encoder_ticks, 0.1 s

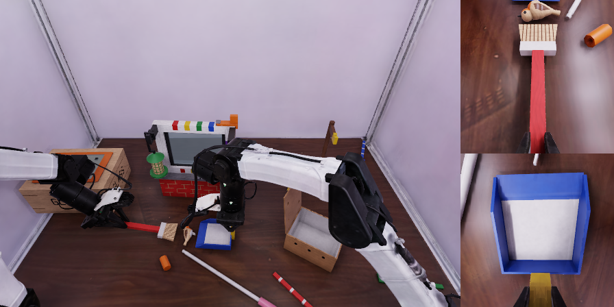R joints 56 137 125 -75 0 -31, 265 -7 64, 1 3 -100, 100 -6 1, 20. L joints 0 101 56 -48 40 94, 279 293 51, -3 -64 -76, -100 5 -1, 13. Camera -158 -20 663, 77 2 -64, 2 -100 -1
2682,3612,3466,1189,2042,1693,20,2050,3198,2690,1505,2503,3118,13

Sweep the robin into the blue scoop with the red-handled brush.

2685,3613,3455,1196,2046,1696,0,2036,3217,2690,1523,2509,3114,0
